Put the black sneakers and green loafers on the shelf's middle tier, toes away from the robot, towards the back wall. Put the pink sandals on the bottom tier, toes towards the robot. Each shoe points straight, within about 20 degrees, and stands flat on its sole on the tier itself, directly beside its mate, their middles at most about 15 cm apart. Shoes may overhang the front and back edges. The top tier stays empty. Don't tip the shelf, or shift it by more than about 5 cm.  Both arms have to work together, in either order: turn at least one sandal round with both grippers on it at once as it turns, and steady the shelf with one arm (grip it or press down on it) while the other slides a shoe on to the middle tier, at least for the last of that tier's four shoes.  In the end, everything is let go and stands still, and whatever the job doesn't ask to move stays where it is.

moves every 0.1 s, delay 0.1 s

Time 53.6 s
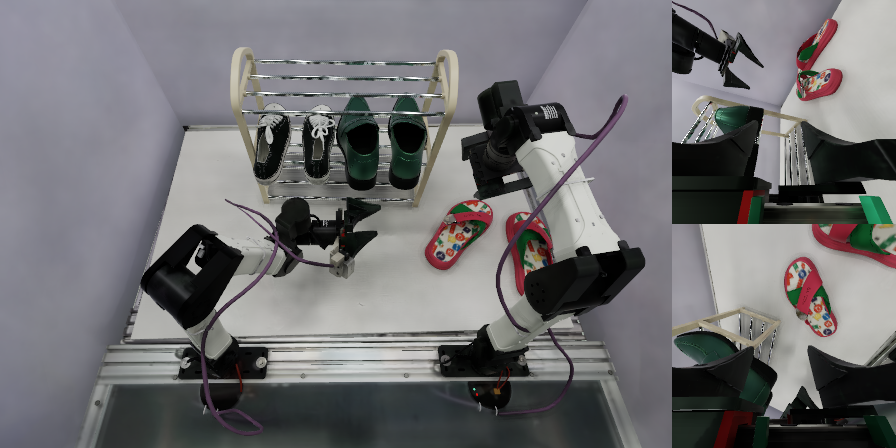C560 R583658369528591532517528405088 L526673346600500494498595469070

R520542494487526515500 L489535483525521499500
R520542494488526515500 L487536483524521499500
R518542494488526515500 L486534485523520498500
R517542494488526515500 L486531487522520497500
R515539494489524514500 L490518490516515497500
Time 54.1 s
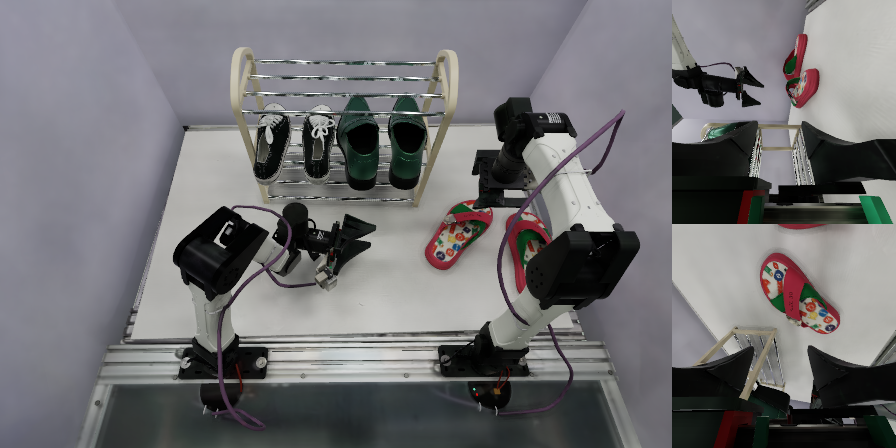C560 R590672369517598515485517403088 L522688342597505474494600498070

R514535494489522512500 L493509494509511498500
R511530493490519510500 L495502495503507499500
R507521492492514507500 L496502497500504500500
R506519490492513506500 L496502499498503501500
R506517489492512505500 L496502500497502502500
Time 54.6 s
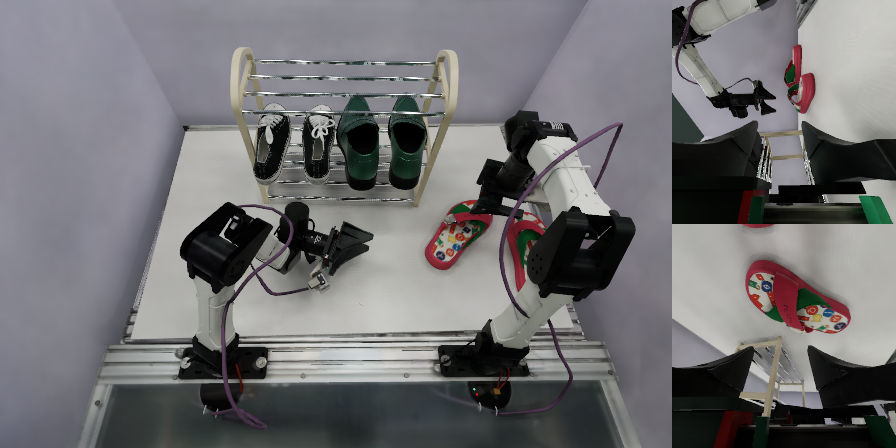C560 R594681371507599508466509406088 L522689341594505468497600509070

R507518488491511505500 L496502500496502502500
R508518487490511504500 L497501501497501501500
R507518487490510504500 L498498499
R506517487491510504500 L500497499
R506517486491510504500 L500497500
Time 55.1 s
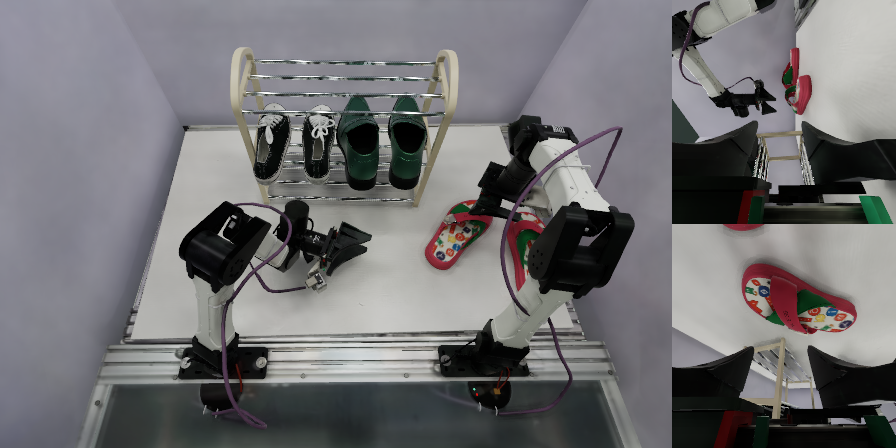C560 R595685372502600506458506409088 L520691341594506466496600507070

R506515486491509503500 L500497500
R505512486491507502500 L500497500
R504510485491505501500 L500497500
R503508485492504501500 L500497500
R503507485492504501500
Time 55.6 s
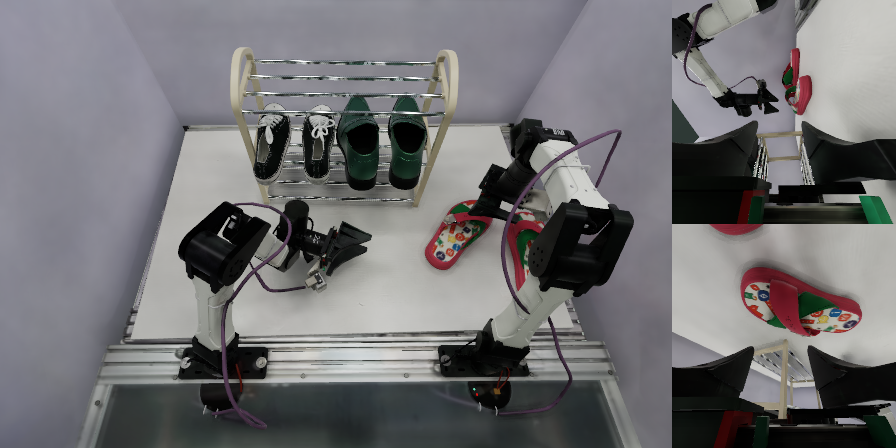C560 R596687372500600505455505411088 L520690341594506466496600506070

R503507485492504500500
R503507485492504500500
R501506486493503500500
R501504489495502500500
R501502494497501499500
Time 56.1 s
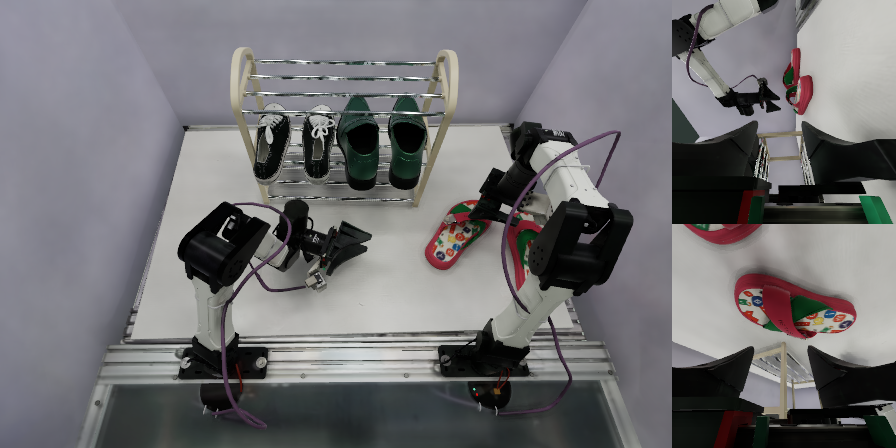C560 R596688369499600500452500412088 L520690341594506466496600506070

R502500498
hold
R502499501
R501499501
R501499502
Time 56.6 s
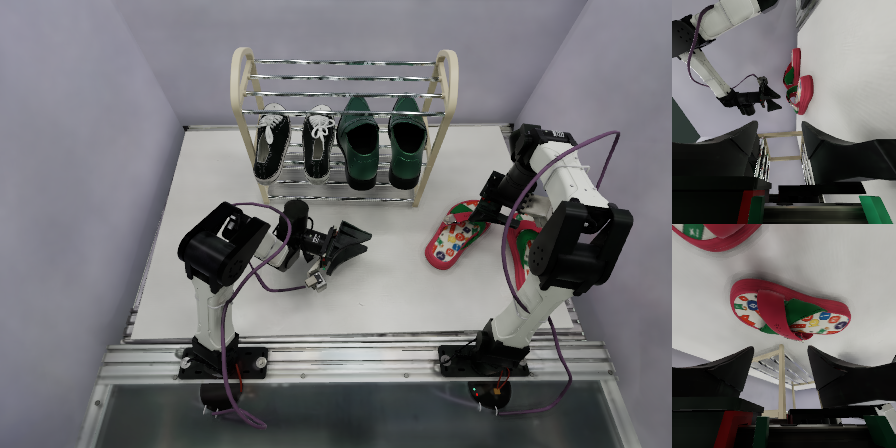C560 R596689368499600497451497413088 L521689341594505466497600507070

R500499502
R500499502
R500499502
R500499502
R499499502
R501512501
R503525501501501500500
R503532501
R503532502
